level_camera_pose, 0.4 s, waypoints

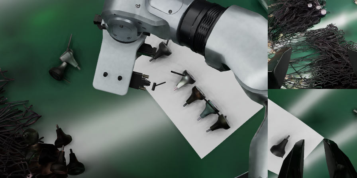R -5 669 157, -3 99 -10, -96 0 27, 25. L -337 526 -33, 4 57 82, 100 -2 -4, 82. Camera 717, 2 99 14, 100 -2 0
R499667289497599490404500527025 L416631242504557582600498496082

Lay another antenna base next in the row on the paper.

R487666288500600501402500482024
